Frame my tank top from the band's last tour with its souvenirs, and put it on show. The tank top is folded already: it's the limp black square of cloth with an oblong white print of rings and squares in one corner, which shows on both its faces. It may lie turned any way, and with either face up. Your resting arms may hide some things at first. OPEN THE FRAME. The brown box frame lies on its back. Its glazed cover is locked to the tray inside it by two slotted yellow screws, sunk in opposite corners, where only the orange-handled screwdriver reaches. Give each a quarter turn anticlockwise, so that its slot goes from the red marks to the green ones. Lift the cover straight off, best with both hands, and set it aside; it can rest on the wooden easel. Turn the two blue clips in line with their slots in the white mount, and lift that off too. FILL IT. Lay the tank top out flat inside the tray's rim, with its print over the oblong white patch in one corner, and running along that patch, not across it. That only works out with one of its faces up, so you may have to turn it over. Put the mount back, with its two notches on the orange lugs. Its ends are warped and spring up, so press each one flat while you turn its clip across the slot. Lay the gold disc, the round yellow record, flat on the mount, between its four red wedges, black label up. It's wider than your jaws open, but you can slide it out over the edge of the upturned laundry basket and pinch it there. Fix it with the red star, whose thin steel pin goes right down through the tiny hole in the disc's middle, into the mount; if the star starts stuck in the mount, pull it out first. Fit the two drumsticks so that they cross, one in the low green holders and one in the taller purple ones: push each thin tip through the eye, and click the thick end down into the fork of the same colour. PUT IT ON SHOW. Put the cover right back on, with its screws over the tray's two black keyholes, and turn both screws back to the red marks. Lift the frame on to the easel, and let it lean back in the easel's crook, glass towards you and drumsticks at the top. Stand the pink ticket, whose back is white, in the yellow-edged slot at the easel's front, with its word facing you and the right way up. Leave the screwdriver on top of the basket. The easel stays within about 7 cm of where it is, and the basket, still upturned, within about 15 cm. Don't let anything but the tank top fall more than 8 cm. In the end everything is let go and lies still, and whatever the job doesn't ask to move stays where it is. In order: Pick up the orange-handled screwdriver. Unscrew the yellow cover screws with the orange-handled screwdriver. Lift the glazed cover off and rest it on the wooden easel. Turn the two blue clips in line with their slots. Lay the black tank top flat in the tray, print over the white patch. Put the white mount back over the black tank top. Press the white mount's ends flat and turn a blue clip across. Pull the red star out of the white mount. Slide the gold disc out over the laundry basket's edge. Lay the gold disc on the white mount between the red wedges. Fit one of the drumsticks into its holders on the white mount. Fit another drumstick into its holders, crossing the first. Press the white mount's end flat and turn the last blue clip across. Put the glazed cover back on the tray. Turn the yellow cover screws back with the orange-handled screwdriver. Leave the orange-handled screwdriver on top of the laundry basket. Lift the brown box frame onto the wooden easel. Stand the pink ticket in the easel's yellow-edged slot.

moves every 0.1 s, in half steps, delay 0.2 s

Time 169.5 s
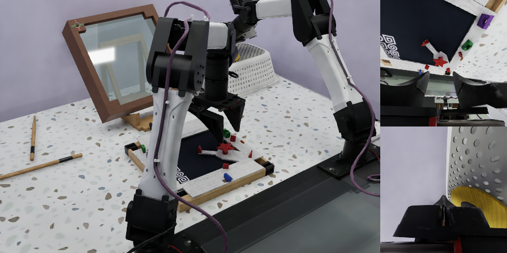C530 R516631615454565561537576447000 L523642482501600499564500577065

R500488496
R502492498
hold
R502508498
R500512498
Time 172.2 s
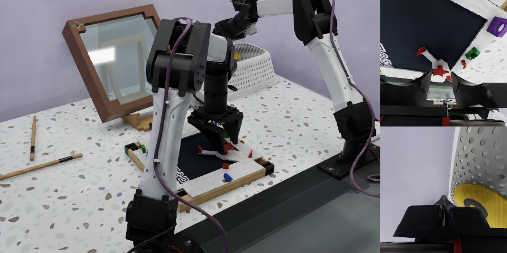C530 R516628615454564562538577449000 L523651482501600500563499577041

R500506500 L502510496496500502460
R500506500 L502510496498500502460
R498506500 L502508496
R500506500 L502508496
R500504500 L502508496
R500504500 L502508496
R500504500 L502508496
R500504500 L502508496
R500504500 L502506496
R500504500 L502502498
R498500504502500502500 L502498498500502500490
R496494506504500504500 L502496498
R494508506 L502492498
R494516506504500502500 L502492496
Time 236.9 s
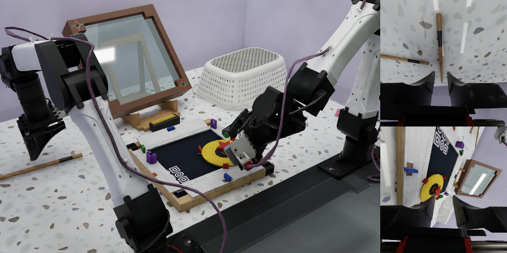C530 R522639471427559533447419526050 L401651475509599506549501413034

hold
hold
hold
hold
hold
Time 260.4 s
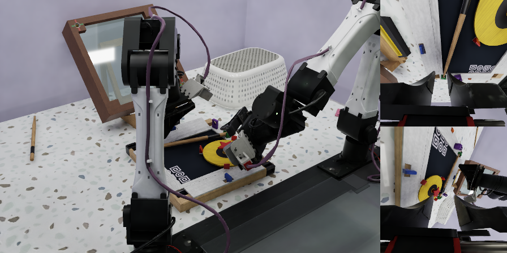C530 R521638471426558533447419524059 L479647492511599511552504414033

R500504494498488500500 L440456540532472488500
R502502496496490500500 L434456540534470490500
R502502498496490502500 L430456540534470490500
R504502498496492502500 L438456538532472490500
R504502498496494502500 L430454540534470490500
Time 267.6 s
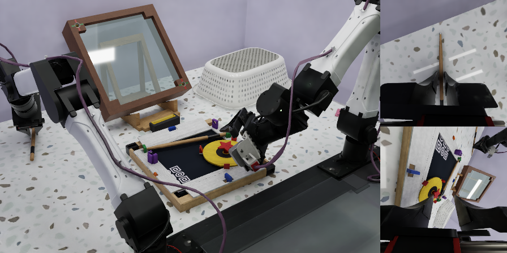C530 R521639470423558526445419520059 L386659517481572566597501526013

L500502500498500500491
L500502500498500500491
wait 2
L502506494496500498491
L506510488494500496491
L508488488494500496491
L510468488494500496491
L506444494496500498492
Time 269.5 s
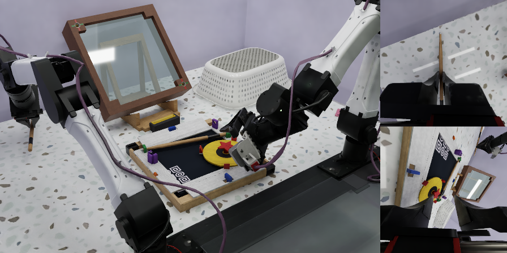C530 R521639470423558526445419520059 L386653517483575564597500526009

L496476502504500504491
L496478502
L496478502
L498478502
L520474484504510506491
L542470464502520508491
L562476446500524506491
L566480446500526506491
L562492450500526504491
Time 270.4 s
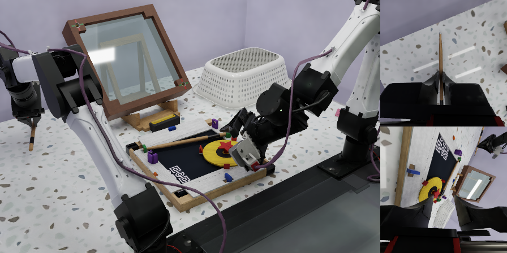C530 R521639470423558526445419520059 L390650513484575564597501523009

L564506448498526500491
L568516444496526498491
L572518438494524496491
L554514454496520498491
L554510456498520498491
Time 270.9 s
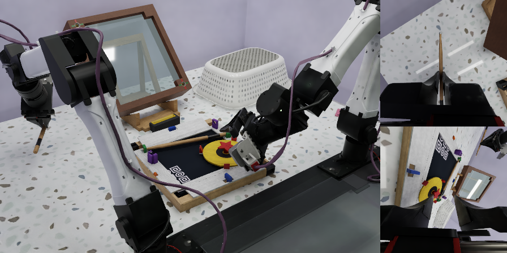C530 R521639470423558526445419520059 L404645500492576565600502509009

L558512452496522498491
L574520436494524494491
L558520450494520494491
L568520460494524494491
L580524466492526492491
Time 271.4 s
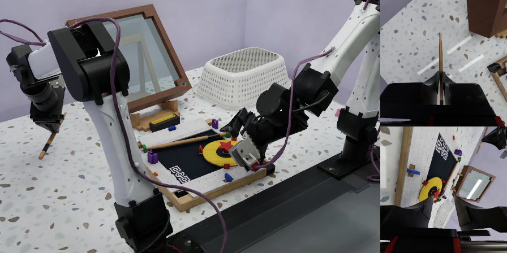C530 R521639470423558526445419520059 L413642491498576565600504499009

L602534458488532490491
L586532468490526490491
L594528474490530490491
L596528474490532492491
L610534466488536490491
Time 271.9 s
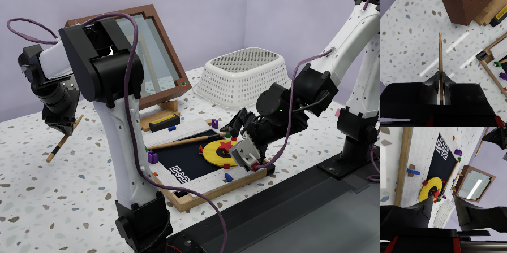C530 R521639470423558526445419520059 L424640486504576564599506487009

L592532470488530490491
L592530470488528490491
L594530470488530490491
L610534464486532490491
L620532466486536490491
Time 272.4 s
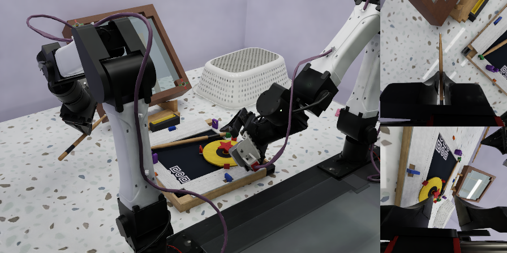C530 R521639470423558526445419520059 L437639483513577562596507471009

L620530468486534490491
L614530470486532490491
L612534476484530490491
L612536482484528492491
L610536486482528492491
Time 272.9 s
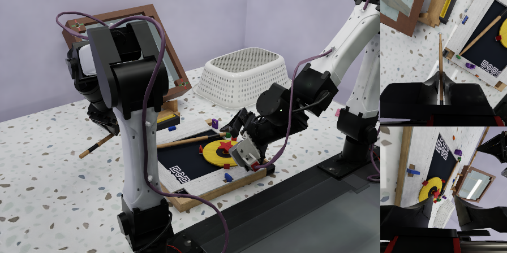C530 R521639470423558526445419520059 L456638482524578557588507453009

L606538492482524494491
L598538500480518494491
L594538506480514496491
L564538504482508498491
L558538516484508498491
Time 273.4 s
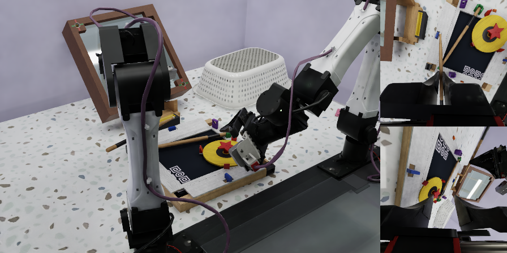C530 R521639470423558526445419520059 L477638484535579550577506437009

L554538524484506500491
L558536532486508500491
L562536530488508500491
L540536520488504500491
L526538520488500500491
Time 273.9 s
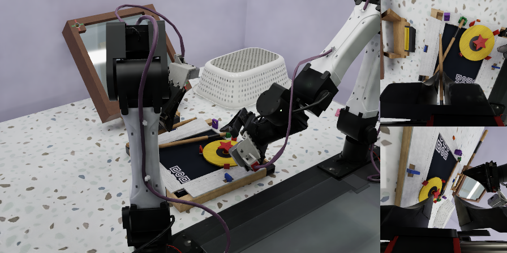C530 R521639470423558526445419520059 L487638487539580546572504431009

L522540520488498500491
L522540520490500500491
L522542516490500500491
L520542514490500500491
L518542516488500500491
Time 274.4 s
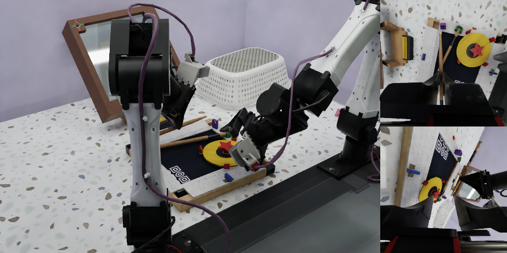C530 R521639470423558526445419520059 L493639491540580545571504429009

L518542516488500500491
L518544514488500502491
L516542510488500502491
L512540506488498502491
L508538506490498500491
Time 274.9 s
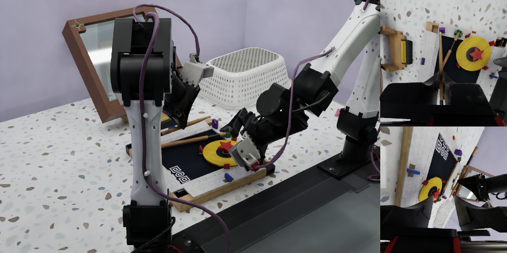C530 R521639470423558526445419520059 L495640493541580544570504429009

L504538502490498500491
L504538502490498500491
L504538500488498500491
L504540500488498500491
L504536498488500500491
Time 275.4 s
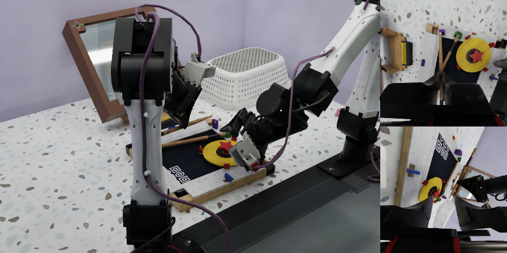C530 R521639470423558526445419520059 L496641494540580544570504429009

L502522500494500502491
L502506500
L502496502
L500494502
L500496502
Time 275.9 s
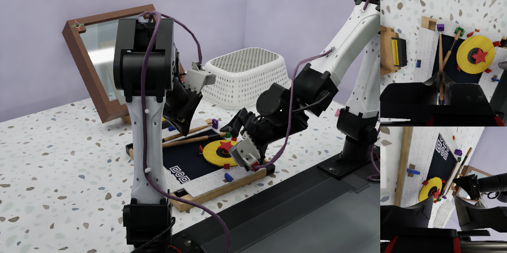C530 R521639470423558526445419520059 L496646493540583540571500429009

L500496500
L500496500
L500496500
L500496500
hold
L500496500
hold
L502494502
L506494504
L508492506
L510492506
L506496504
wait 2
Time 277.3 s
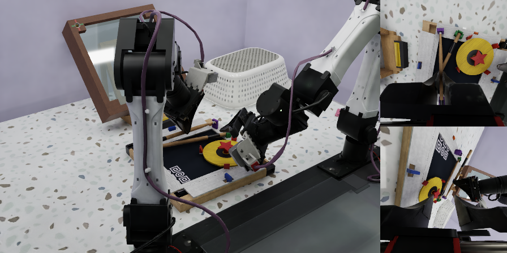C530 R521639470423558526445419520059 L498645494540582541570502429009

hold
L500504500
L502508500
L502508500
L504508502
L506508504
L508506506
L508506508
L510506510
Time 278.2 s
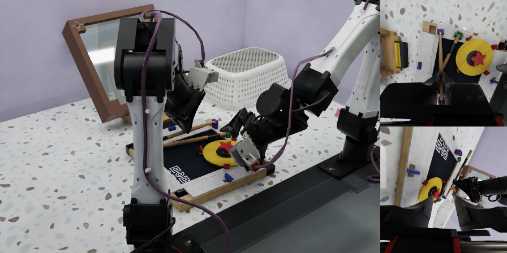C530 R521639470423558526445419520059 L498645494539582541571502429009

L512506512
L514506514
L516504516
L516504516
L512504512
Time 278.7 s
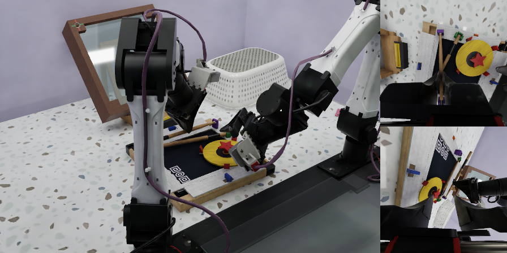C530 R521639470423558526445419520059 L499645495538583541571502430009

L506508508
L504510506
L504510506
L504510506
L504510506
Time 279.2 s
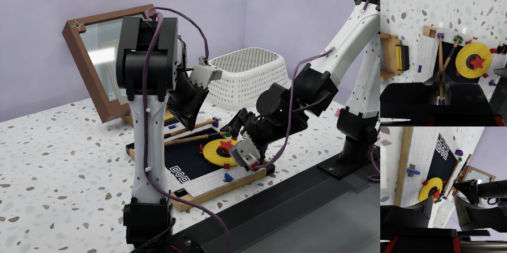C530 R521639470423558526445419520059 L500644496539583541571502429009

L504504504
L504500502
hold
hold
hold
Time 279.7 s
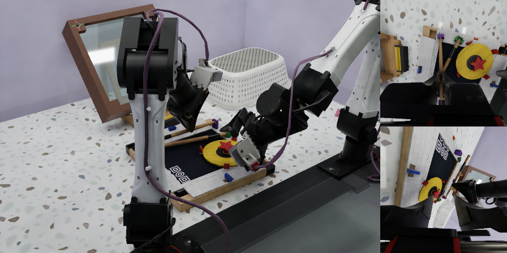C530 R521639470423558526445419520059 L500645497539583541571502429009

hold
L504500506504502494491
L506500510508502492491
L504504510512502488491
L500512504512500488491
L498514500512500486491
L496512494510500488491
L494506492510500490491
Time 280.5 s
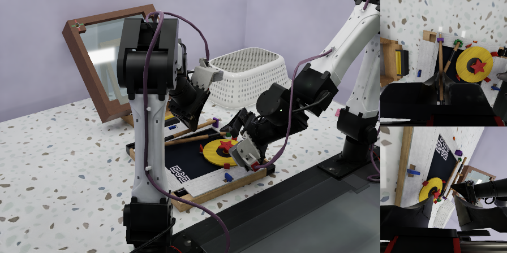C530 R521639470423558526445419520059 L502647498543579544570502428009

L494502490508500490491
L490500486506498492491
L488502482504498494491
L488500482
L490498482
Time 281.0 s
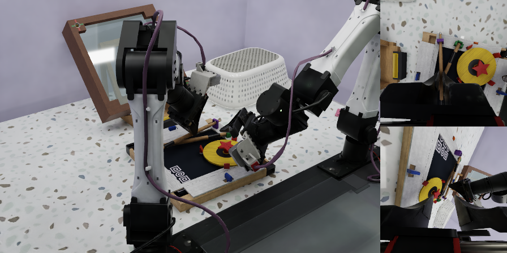C530 R521639470423558526445419520059 L502649499548574547569501428009

L490496482
L490496482
L490496482
L490496482
L490496484
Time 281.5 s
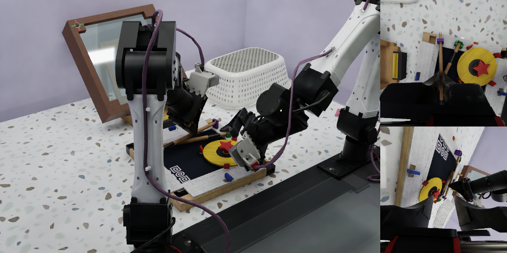C530 R521639470423558526445419520059 L502649499548573548569501428009

L494498490
L498502492
L500504494
L500504494
L500504496
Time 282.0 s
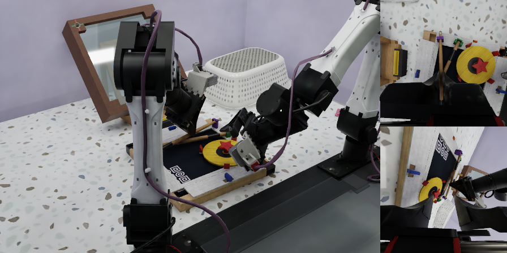C530 R521639470423558526445419520059 L501649497548573549570501429009

L500504496
L500504496
L500504496
L500504496
L500504496
L500502496
L500502496
L500502496
L500504496
L498506494500500498491
L498506494
L498504494
L496502496
L496502496
L494502494
L494504494
L494504496
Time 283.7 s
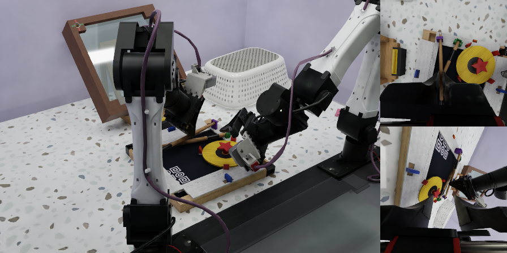C530 R521639470423558526445419520059 L501649496549572549570500429009

L496502498
L496502500
L498502500
L498502500
L498502500
hold
hold
L498502500
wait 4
L498502502502500500491
L500504504506500498491
L500508502506500496491
L500508500504500496491
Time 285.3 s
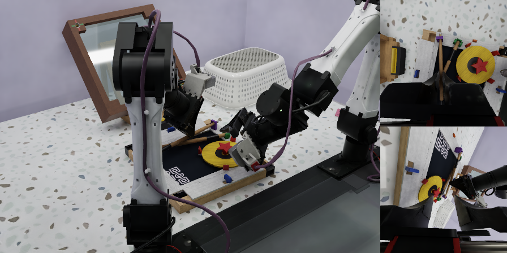C530 R521639470423558526445419520059 L500649496549572549570500429009

L500508498
L504508498
L502510494
L502512492496500498491
L502508496
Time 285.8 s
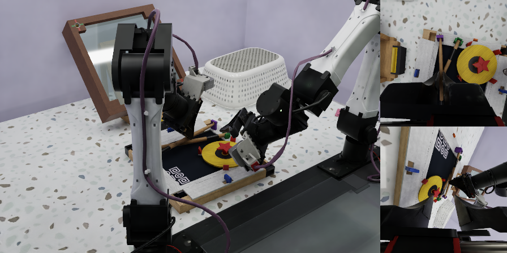C530 R521639470423558526445419520059 L500650495550570551570502429009

L504502502
L504500502494500500491
L504498504
L504498504
L504498506
L504500506
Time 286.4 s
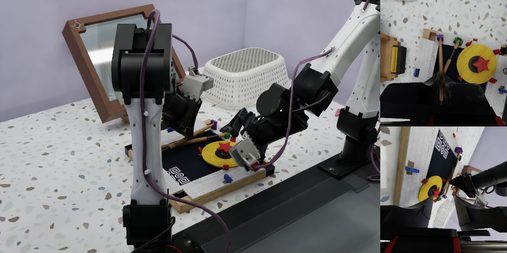C530 R521639470423558526445419520059 L499650495550570551570501429009

L504498506
L506500506
L506500506
L504500508
L502500508
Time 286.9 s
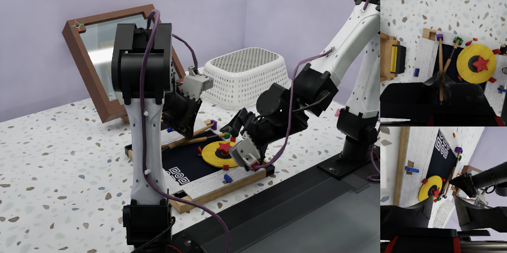C530 R521639470423558526445419520059 L499650495550571550570501429009

L502500508
L502500508
L502498508
L502498508
L502498506
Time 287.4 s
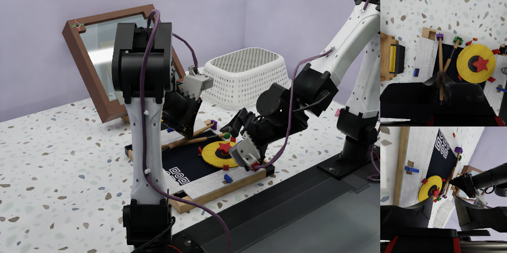C530 R521639470423558526445419520059 L499650495550572548570499429009

L502498506
L500498502
L500498498500500500492
L500496498500500500514
L500494498500500500508
L500498490496500500507
L500502482492502500500
L494478482494500500500
L488454486496498500500
L472428500504488500534
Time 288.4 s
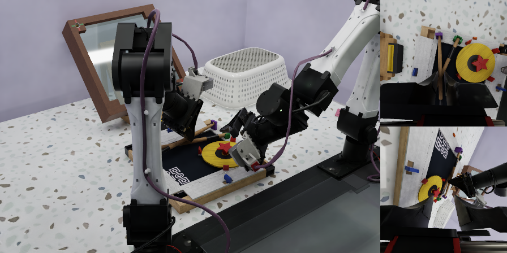C530 R521639470423558526445419520059 L499650493550573546570497429018

L456412510510480500534
L458420510512480500525
L442426518514470500500
L432438524512462500500
L438450518510464500500
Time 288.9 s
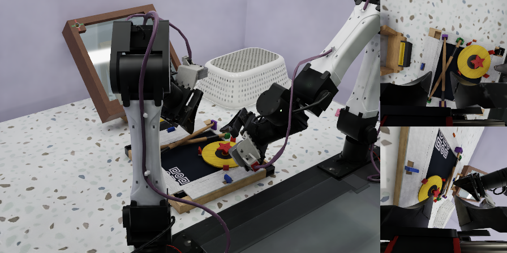C530 R521639470423558526445419520059 L495641495546572552576499435051

L428444528512460500500
L424434534518456500500
L436432534518462500500
R504510494498496494500 L426428538522458502500
R508520488494492488500 L422424542522454502500
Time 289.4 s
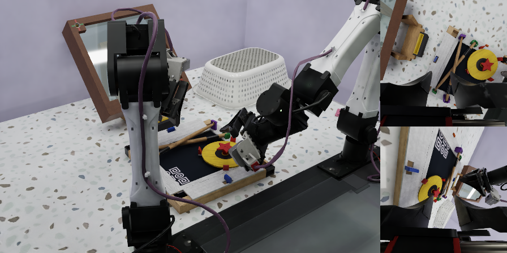C530 R521639470423558526445419520059 L483638498533573560589499454051

R510520488494492486500 L432430538522462502500
R496516508484498480462 L424426542524456502500
R480508532474506478462 L420426544524452502500
R476500530474508482473 L434434536522460502500
R470494528468508482500 L426432542522456504500
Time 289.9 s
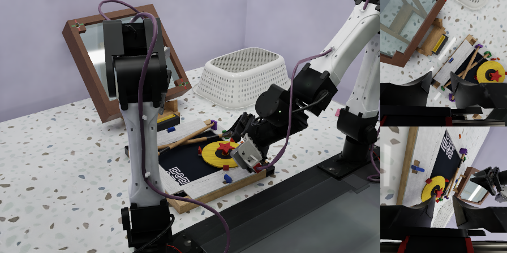C530 R521641473428565524439424524023 L473633503517570569597501475051

R470500526464506476500 L420436544522452504500
R466500536460510470500 L410436550522444504500
R462498548456514470500 L402440554522440502500
R468500540454512468500 L400452554518438502500
R472506534452510468500 L402456550518438502500
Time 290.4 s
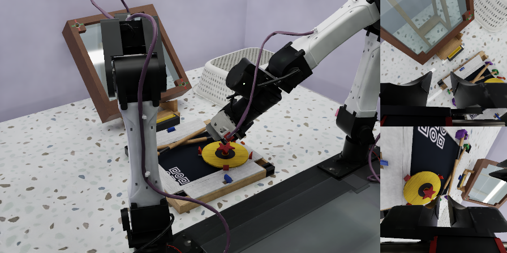C530 R513638485438576520438437546022 L461624511497564577600504501051

R470506534452510468500 L404454550518436502500
R468506532452510468500 L406454548520436502500
R460514526452510468500 L406454546520436502500
R454524520452510468500 L406458542518436502500
R452534512452510468500 L410456546518440502500
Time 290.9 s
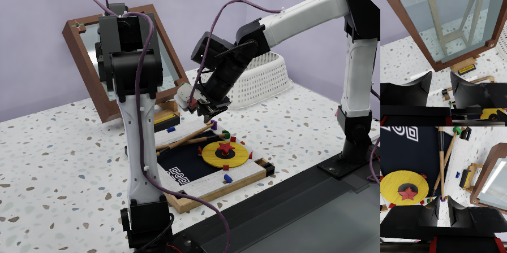C530 R504638498452588508438460567022 L448620521472560575594503533051

R456536508452510468500 L416454548518446502500
R478526494462506476500 L438464530514460502500
R484518492466506480500 L456476508508474502500
R488512488468506482500 L470486488504482502500
R478506492470506486500 L476484488502488502500
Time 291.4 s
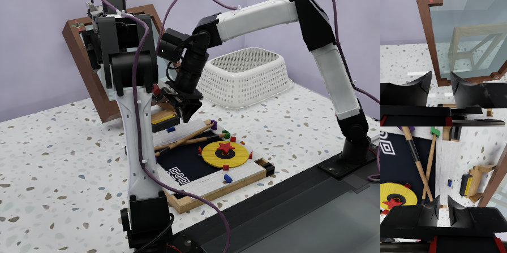C530 R494644505466594494440483578022 L438615531453554570583500556051

R480510496474504488500 L478484492504490504500
R492512494478504490500 L478482492504490504500
R492504490482502492500 L480482494504492504500
R490500488484500496500 L486484498504494502500
R488498488486500498500 L494484500
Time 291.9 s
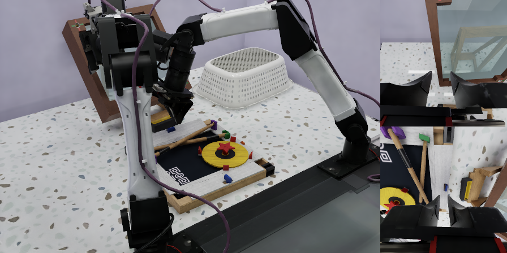C530 R488646507470594487444493582022 L435616530450554568581501559051

R490502490486500498500 L500486502
R492502492486500498500 L502492502
R488502494486500498500 L504494500
R494502492486500498500 L504494500
R498500488488498498500 L504494500
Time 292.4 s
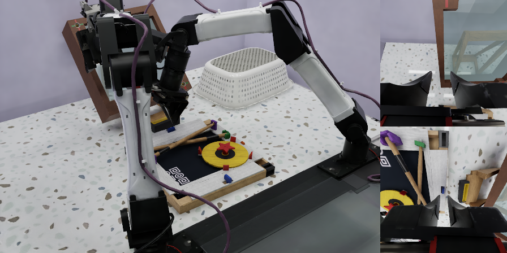C530 R485646508469594486445494583022 L434614530448553567579500561051

R504500484488498496500 L502494500
R504498482490498498500 L502494500
R502498482490498498500 L502494500
R502500484490496498500 L502494500
R502500484490496498500 L500496500
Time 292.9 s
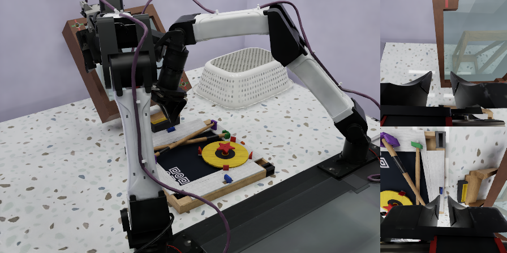C530 R484646509469594485445495584022 L434614530448553567579500561051

R500500488492498500500 L500496500
R500500494 L502496500
R500500498 L502496500
L502496500
L500496500
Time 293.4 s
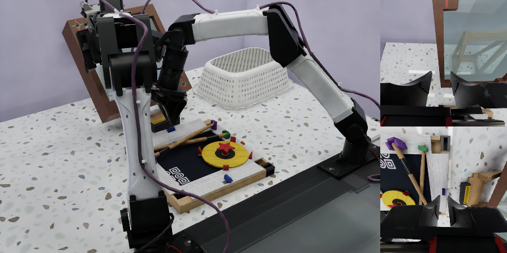C530 R484646506470593480444500583022 L434614530448553567579500561051

L500496500
L500496500
L502496500
R498514504502506502500
R496526506502510502500 L502496500
R494528506502510502500
R494524506504508504500
R490518508504506506500
R494518506504506504500
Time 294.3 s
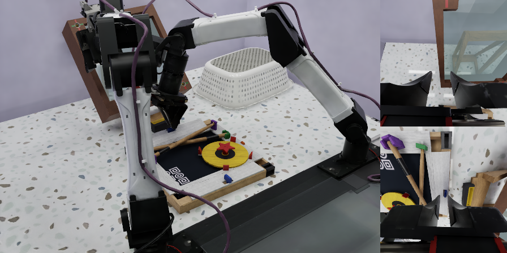C530 R485650506470593480447501585022 L434614530448553567579500561051

R496512506504504504500
R496512506504504504500
R500516506
R502512504504502500488
R502508504504502500488
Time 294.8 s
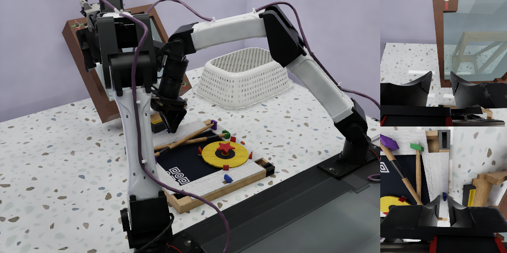C530 R485653506470593480448501585022 L434614530448552568580500561051

R502508502504502500489
R506514498
R506514498
R506514498
R506514498
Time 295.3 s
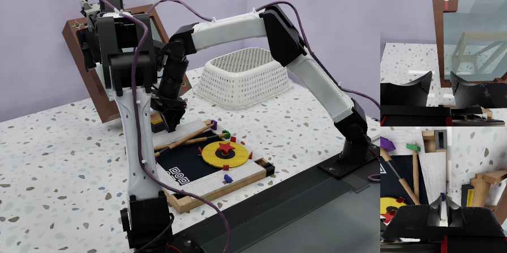C530 R484653507468593481448500586012 L434614530448552568580500561051

R506514498
R506514500
R506514500
R506514500
R506514500
R506512500
R506512498
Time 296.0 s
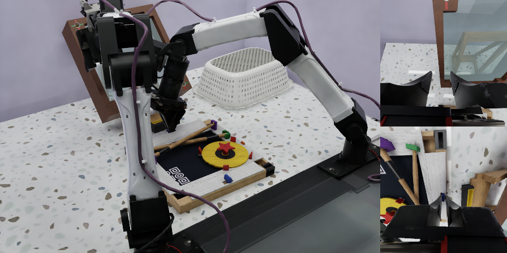C530 R484653507467593481449499586012 L434614530448552568580500561051

R506512498
R506512498
R506512498
R506512498
R506512498
R506512498
R508502498
R510492498500500494500
R508486498
R506480498502500496500
R506480496502500496507
R506478494502500498507
R506480492502500498505
R506484488
R508488488
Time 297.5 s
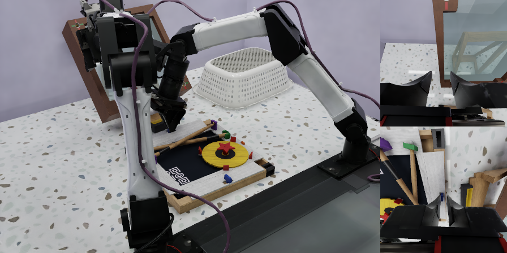C530 R484653508467593483449498586018 L434614530448552568580500561051

R508494488
R506498488
R504500490
R506500488
R510502486
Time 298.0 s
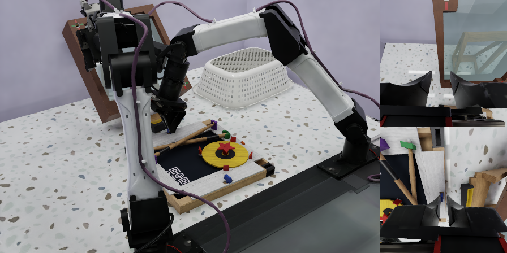C530 R484654508468593484450497586018 L434614530448552568580500561051

R512504486
R516508484
R520512484496498494500
R520510484496498492500
R520512484496498490500
